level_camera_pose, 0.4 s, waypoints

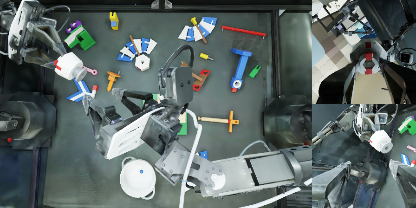R -99 331 44, -76 31 58, 55 78 30, 56. L -231 423 142, 81 16 -57, 56 -53 64, 30. Camera 694, -2 100 9, 100 2 0
R475583261424531558555578530056 L442606286581516443556447564030

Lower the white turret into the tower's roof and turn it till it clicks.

R475583261424531558555578530055 L447599282581498442548444568000
